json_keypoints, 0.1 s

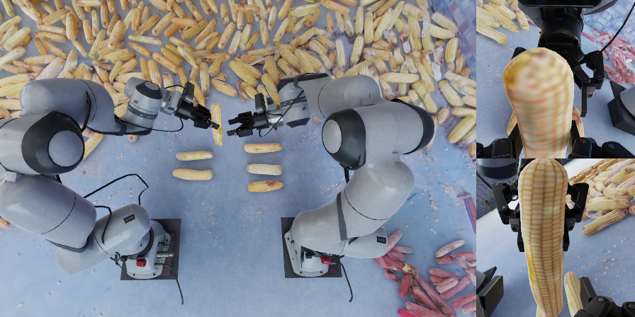R 435 -12 248, -11 96 -26, 86 -4 -50, 78. L 447 39 269, -21 -86 -46, -86 -6 50, 47. Camera -9 -48 1165, 32 0 -95, -1 -100 0
{"right": {"points": [447.7, -126.9, 279.2, 392.6, -9.8, 272.8, 477.2, -13.6, 223.4]}, "left": {"points": [472.2, 142.8, 324.4, 418.6, 37.1, 286.1, 476.2, 41.1, 252.6]}}

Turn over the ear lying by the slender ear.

{"right": {"points": [449.5, -120.8, 276.8, 396.0, -2.8, 271.9, 480.9, -7.3, 222.5]}, "left": {"points": [482.9, 148.2, 327.5, 447.1, 41.5, 283.6, 470.5, 42.7, 270.1]}}
